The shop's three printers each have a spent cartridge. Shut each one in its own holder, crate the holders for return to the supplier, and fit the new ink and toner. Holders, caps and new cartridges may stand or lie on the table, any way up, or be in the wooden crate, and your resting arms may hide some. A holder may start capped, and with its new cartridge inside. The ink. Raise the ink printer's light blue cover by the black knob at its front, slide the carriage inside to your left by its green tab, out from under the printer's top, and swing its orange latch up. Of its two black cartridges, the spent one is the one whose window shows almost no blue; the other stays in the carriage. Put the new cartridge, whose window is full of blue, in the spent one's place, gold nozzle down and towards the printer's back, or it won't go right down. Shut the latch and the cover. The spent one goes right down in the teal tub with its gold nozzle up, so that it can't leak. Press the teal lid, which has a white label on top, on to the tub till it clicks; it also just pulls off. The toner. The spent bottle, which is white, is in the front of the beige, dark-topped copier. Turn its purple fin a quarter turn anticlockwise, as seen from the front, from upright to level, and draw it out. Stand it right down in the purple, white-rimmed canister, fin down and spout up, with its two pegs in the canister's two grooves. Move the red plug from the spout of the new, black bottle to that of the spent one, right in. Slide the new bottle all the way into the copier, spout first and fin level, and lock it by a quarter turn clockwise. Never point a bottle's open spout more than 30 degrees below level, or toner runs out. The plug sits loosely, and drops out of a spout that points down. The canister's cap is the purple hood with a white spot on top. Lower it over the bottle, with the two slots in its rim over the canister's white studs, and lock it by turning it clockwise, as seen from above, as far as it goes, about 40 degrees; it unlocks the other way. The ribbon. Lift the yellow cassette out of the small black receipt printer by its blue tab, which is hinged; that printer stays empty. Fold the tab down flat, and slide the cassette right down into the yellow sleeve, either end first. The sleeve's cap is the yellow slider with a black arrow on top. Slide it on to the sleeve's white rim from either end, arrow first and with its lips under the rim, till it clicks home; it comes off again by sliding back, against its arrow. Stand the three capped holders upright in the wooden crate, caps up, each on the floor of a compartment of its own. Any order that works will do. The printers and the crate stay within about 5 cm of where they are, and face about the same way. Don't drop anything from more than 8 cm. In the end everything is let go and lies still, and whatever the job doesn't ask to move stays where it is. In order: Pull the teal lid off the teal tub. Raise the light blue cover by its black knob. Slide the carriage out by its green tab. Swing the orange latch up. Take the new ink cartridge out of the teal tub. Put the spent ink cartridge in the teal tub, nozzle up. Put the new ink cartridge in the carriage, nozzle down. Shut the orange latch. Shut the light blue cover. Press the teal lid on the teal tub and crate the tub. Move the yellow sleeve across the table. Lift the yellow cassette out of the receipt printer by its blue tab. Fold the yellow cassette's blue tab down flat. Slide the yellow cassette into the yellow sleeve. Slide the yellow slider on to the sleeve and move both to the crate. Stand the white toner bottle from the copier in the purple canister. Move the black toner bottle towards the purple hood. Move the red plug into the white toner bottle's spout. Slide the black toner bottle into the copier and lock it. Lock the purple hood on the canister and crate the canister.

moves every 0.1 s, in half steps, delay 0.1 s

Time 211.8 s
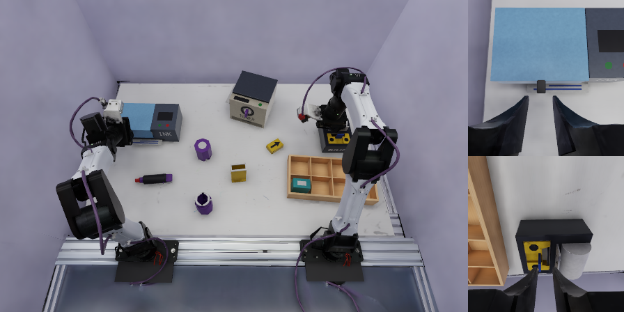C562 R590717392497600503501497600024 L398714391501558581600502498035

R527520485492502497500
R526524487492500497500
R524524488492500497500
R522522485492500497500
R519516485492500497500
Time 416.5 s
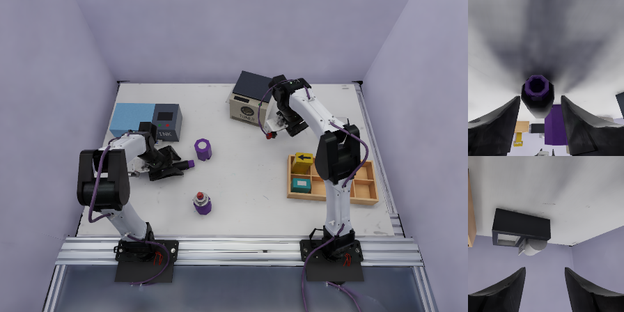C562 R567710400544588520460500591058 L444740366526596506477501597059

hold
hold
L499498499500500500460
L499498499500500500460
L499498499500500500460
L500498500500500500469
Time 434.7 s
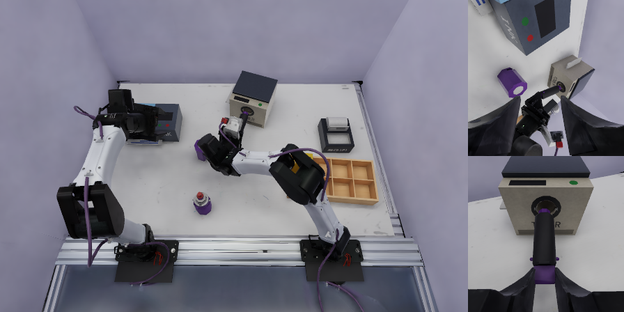C562 R501724393534524591594499465028 L437696387521579558517438577059

R504490499
R503490500
R503490500
R503492500
R503496500
hold
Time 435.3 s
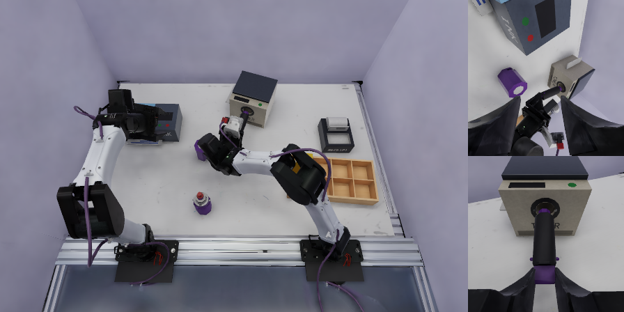C562 R501723393534524591594499465028 L437696387521579558517438577059

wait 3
R500500506
R502500511
R504500513
R504500516
R500500514
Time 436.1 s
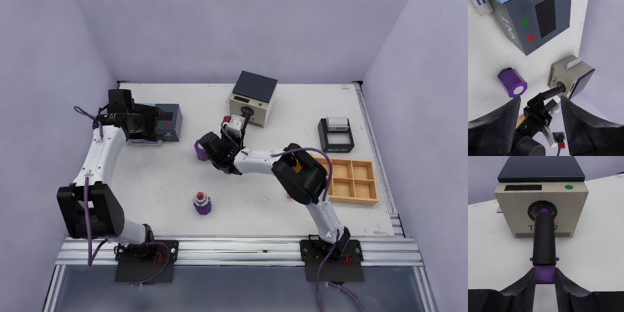C562 R503723394536524590593499463028 L437696387521579558517438577059

R497502514
R495502515
R495500515
R498500518496496501490
R499498520494498503490
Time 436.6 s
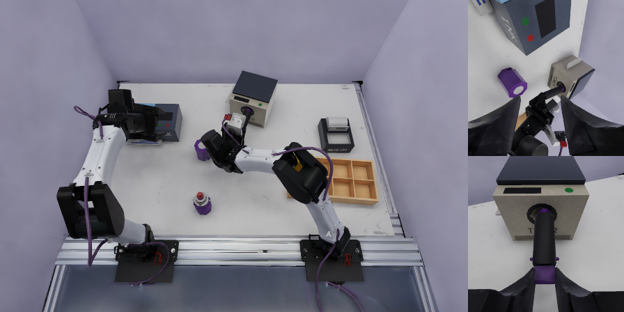C562 R504723395535524590593499464028 L437696387521579558517438577059

R499494520491498505490
R495490518489498505490
R494486517487498507490
R494486514486498508490
R497486517486498508490
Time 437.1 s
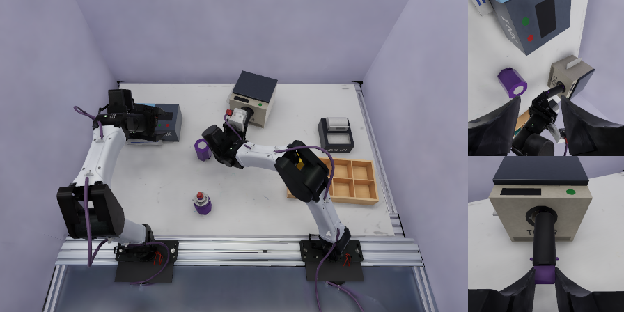C562 R504723397535530589593498464028 L437696387521579558517438577059

R498486516486498508490
R501486516487500507490
R502486514491500505490
R504488516493500504490
R505490517
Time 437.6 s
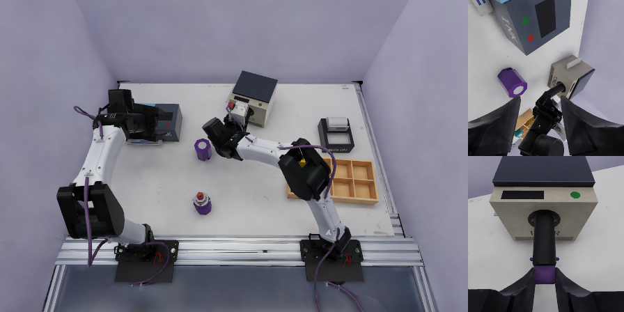C562 R504721399533538587594499465028 L437696387521579558517438577059

R505490520
R506492521
R506492521
R508492526
R508492526
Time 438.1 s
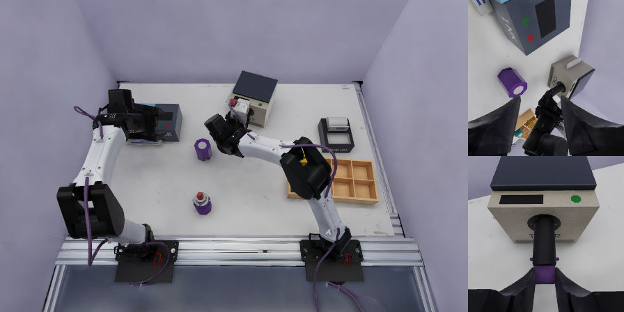C562 R505721401532540586594500465028 L437696387521579558517438577059

R508494529
R509494530
R509494530
R509494533
R510496534504504496490
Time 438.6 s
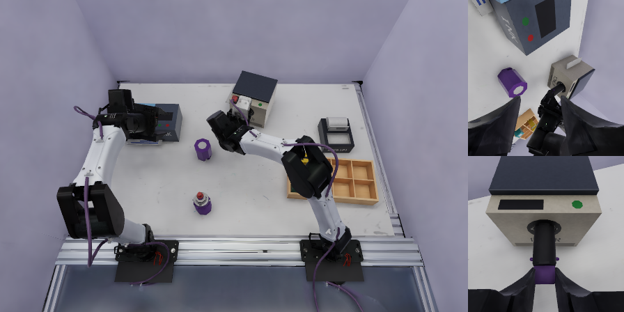C562 R506721403531541586594500466028 L437696387521579558517438577059

R512496536504504496490
R512496539506504497490
R513496543506506497490
R513496546507506499490
R515494551507506499490
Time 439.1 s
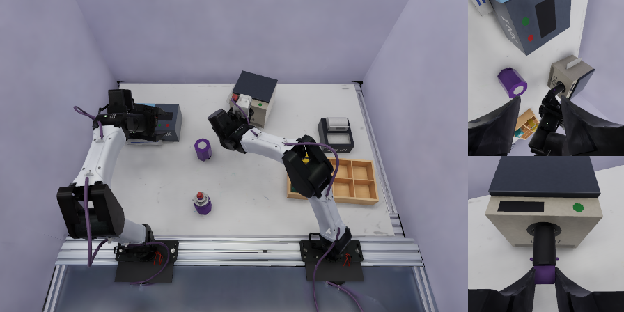C562 R506721404530542586595499467028 L437696387521579558517438577059

R500500500500500500490
hold
hold
hold
R497500500501502504490
R492500497504504507490
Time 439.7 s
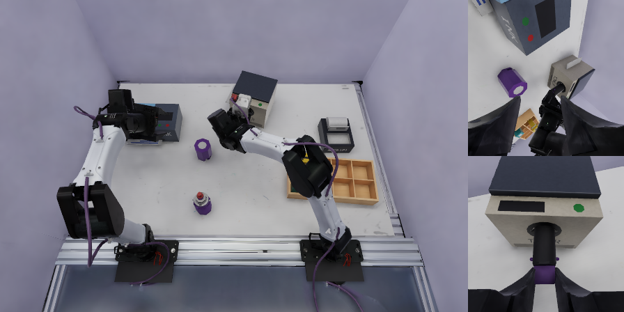C562 R506721404530542586595498468028 L437696387521579558517438577059

R490500495504504507490
R496500501503504506490
R500500506
R504500510
R505498511
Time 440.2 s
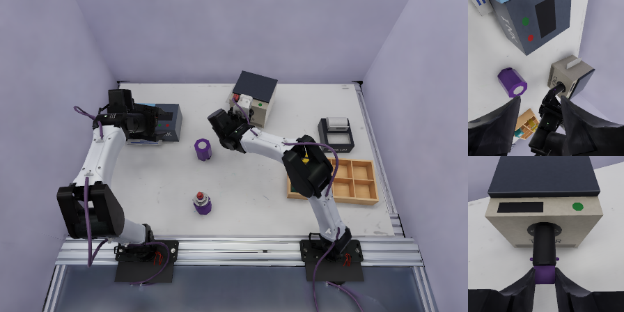C562 R506721404530542585594502466028 L437696387521579558517438577059

R507498516
R509498521
R509498524
R511498526
R512498530
R513498532
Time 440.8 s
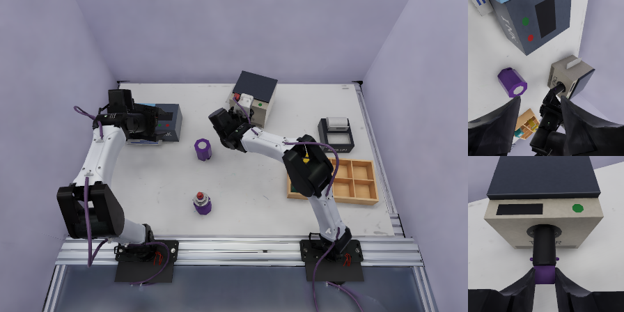C562 R506721404530542585594502466028 L437696387521579558517438577059

R513498537
R516498543
R517498544
R518496549
R520496553504506502490
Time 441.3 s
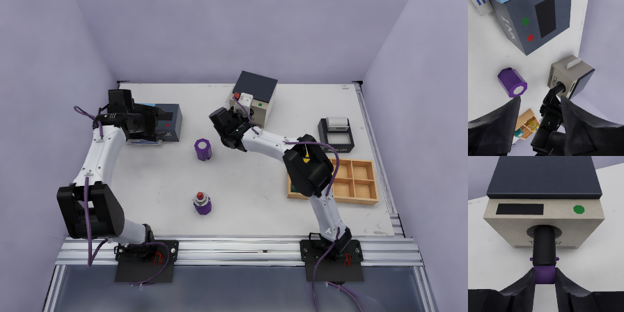C562 R507721405529543585595501467028 L437696387521579558517438577059

R518496554507506502490
R500500500500500500490
hold
hold
hold
